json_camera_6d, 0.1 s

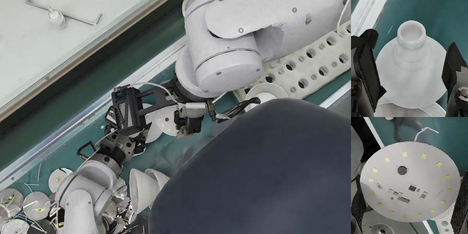R 3 -4 659, -22 35 91, -22 -93 30, 77. L -95 10 928, 39 -66 65, 88 48 -5, 50. Camera 1049, 0 -16 -99
{"right": {"position": [0.003, -0.004, 0.659], "rotation": [-0.952, 0.132, -0.275, -0.216, -0.929, 0.302], "gripper": 0.077}, "left": {"position": [-0.095, 0.010, 0.928], "rotation": [0.276, -0.586, -0.762, 0.878, 0.476, -0.048], "gripper": 0.050}}

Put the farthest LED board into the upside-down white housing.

{"right": {"position": [0.003, -0.003, 0.659], "rotation": [-0.952, 0.132, -0.275, -0.216, -0.929, 0.302], "gripper": 0.066}, "left": {"position": [-0.088, 0.000, 0.942], "rotation": [0.269, -0.590, -0.762, 0.882, 0.468, -0.052], "gripper": 0.050}}
